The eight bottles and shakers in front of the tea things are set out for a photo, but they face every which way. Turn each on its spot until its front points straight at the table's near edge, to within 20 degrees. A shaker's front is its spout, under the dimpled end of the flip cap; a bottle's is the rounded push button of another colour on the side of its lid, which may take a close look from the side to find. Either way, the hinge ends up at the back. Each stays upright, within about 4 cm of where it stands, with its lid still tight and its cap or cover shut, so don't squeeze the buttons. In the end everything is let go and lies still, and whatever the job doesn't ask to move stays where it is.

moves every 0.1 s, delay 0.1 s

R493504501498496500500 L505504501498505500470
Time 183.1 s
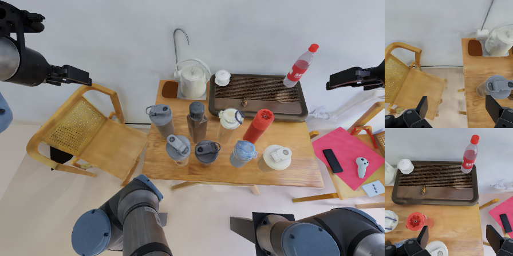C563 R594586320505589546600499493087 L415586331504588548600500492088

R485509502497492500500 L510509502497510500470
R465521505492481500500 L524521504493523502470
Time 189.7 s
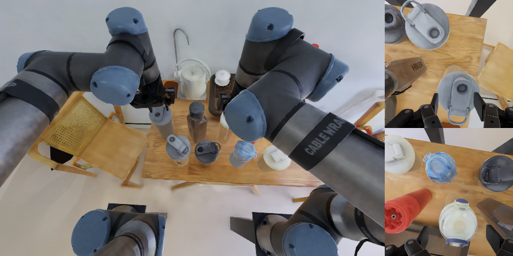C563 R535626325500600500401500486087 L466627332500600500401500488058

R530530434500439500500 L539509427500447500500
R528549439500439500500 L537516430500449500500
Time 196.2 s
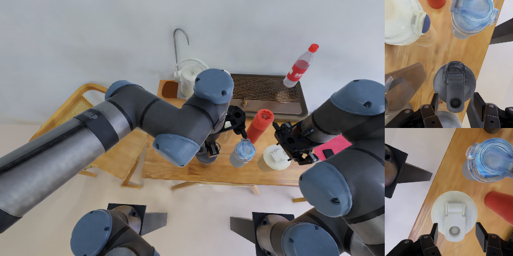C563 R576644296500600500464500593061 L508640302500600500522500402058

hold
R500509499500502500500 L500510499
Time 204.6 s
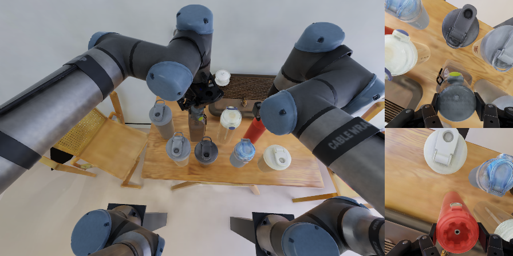C563 R563635327500600499402500481063 L499627333500600500405500467056

R500503500500523500490 L501502500500536500490
R500503500500513500490 L501502499500520500490
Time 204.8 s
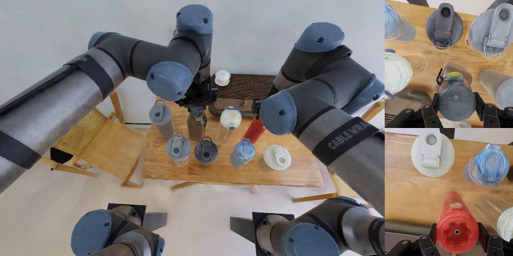C563 R563636328500600500400500499063 L499627333500600500400500494056

R500502500500507500490 L500502499500510500490
R500502500500503500490 L500501498500505500490
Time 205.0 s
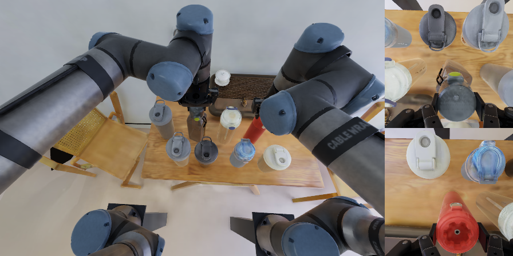C563 R563636328500600500400500505063 L499628334500600500400500504056

hold
hold
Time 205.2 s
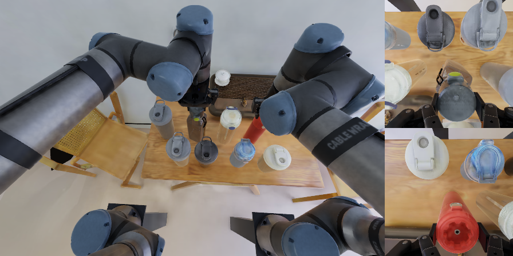C563 R563636328500600500400500507063 L499628333500600500400500507056

hold
hold
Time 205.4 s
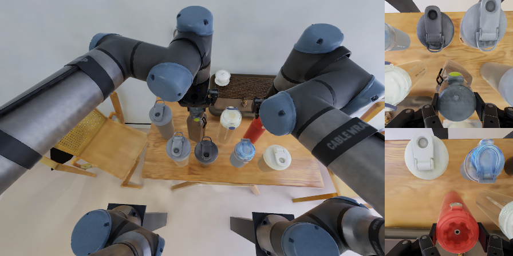C563 R563636328500600500400500507063 L499628333500600500400500508056

hold
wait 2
R500500500500500500521 L500501501500499500525
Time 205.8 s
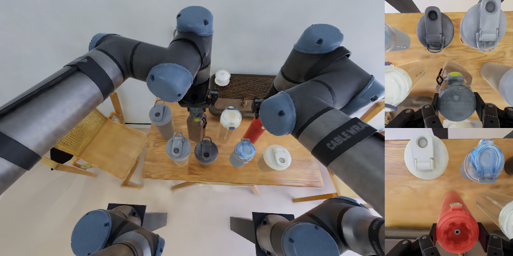C563 R563636328500600500400500507063 L499628333500600500400500508056

R500501500500500500521 L500502501500499500525
R500498500500500500521 L500493501500500500525
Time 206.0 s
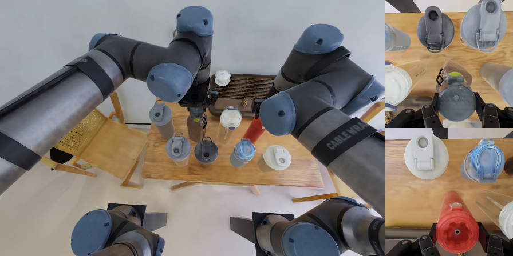C563 R563636328500600500400500507063 L499628333500600500400500507056

R500494500500500500521 L499484501500500500525
R501486500500500500519 L485469501500500500521
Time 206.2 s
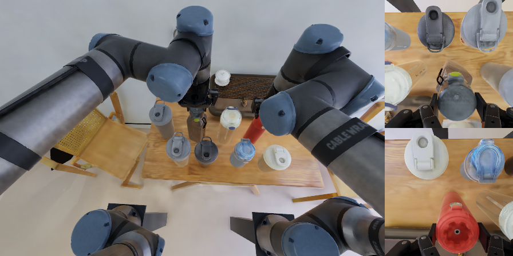C563 R563636328500600500400500507072 L499628333500600500400500507069

R503479500 L472456502
R509470500 L447455503
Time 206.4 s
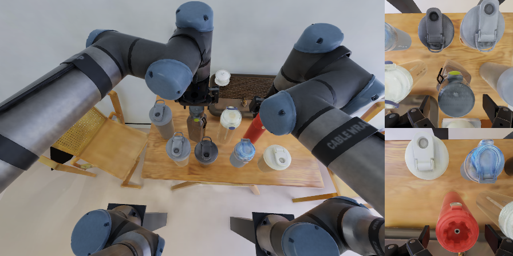C563 R563635327500600499400500507084 L498625333500600500400500507081

R514464499 L427458504
R519462499 L410468505500500500507
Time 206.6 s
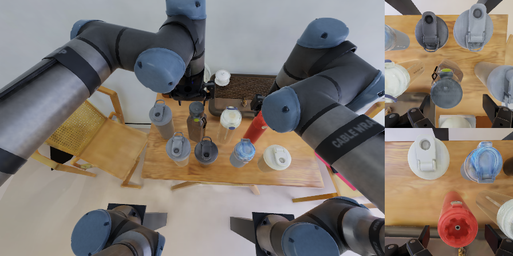C563 R564632327500600499400500507084 L493619334500600500400500507081

R521462499 L400478505500500500507
R521466499 L400488504499500500507
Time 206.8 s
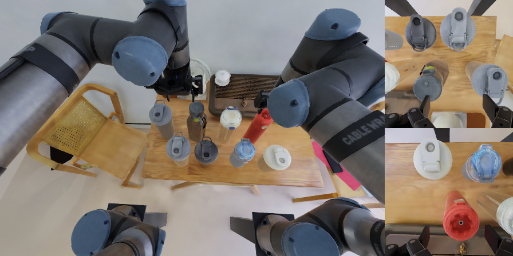C563 R566628327500600499400500507084 L483614335500600500400500507081

R520469499 L403495504499501500507
R517475499 L417499503
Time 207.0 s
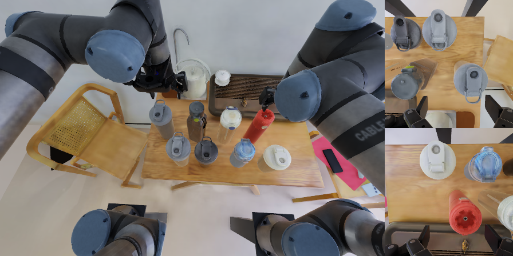C563 R569624327500600499400500507084 L471613335500600500400500507087

R514479499 L429502502
R510485499 L449502501
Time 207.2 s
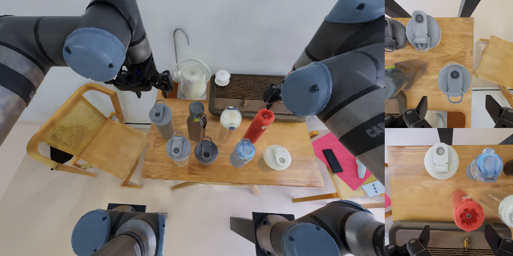C563 R571621327500600499400500507084 L460612336500600500400500507088

R507489500 L465503501
R505493500 L479502500
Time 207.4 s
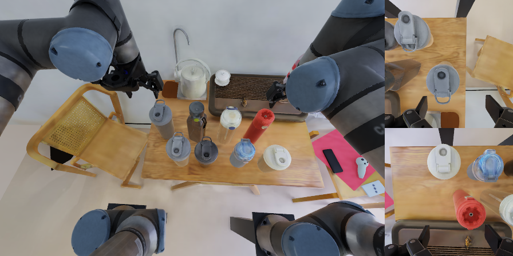C563 R572619327500600499400500507084 L454612336500600500400500507088

R503495500 L488502500
R502496500 L494501500
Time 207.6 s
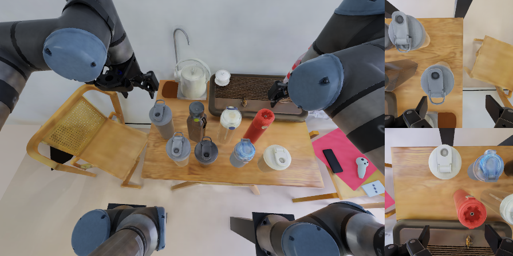C563 R573618327500600499400500507084 L451613336500600500400500507088

R501497500 L497501500
R500498500
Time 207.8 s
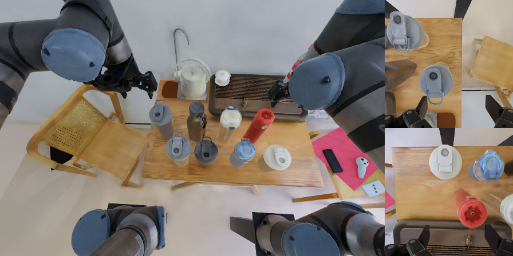C563 R573618327500600499400500507084 L450613336500600500400500507088

hold
hold
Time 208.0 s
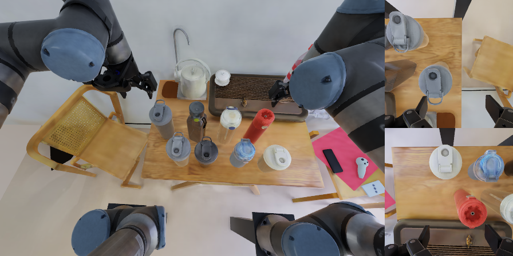C563 R573618327500600500400500507084 L450613336500600500400500507088

hold
hold
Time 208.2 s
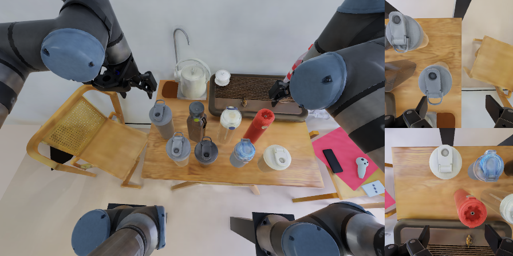C563 R573618327500600500400500507084 L449613336500600500400500508088

hold
hold
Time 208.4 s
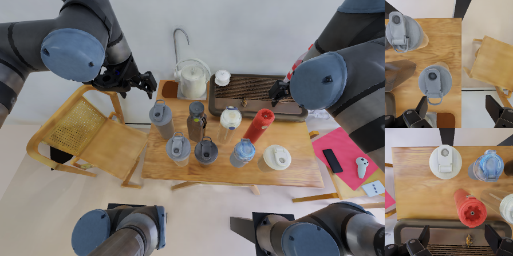C563 R573617327500600500400500507084 L449613336500600500400500508088

hold
hold
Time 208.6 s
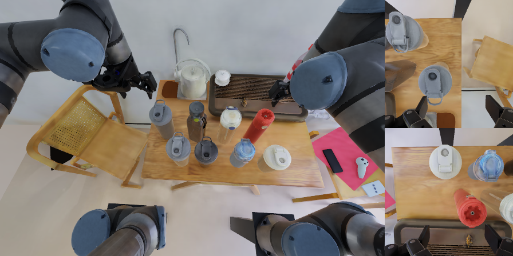C563 R573617327500600500400500507084 L449613336500600500400500508088

hold
hold
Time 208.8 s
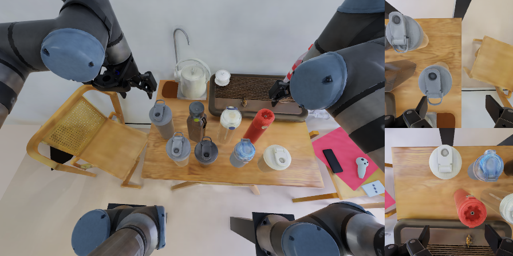C563 R573617327500600500400500507084 L449613336500600500400500508088

hold
hold
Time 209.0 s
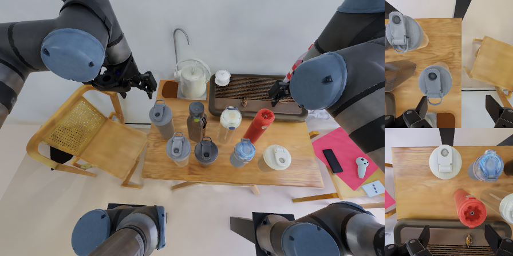C563 R573617327500600500400500507084 L449613336500600500400500507088

hold
hold
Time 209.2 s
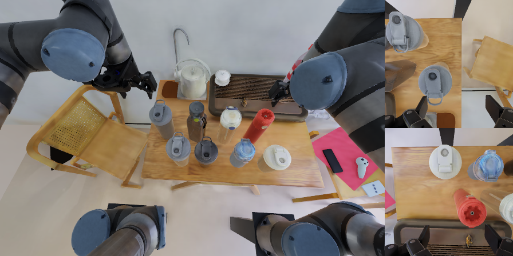C563 R573617327500600500400500507084 L449613336500600500400500507088

done
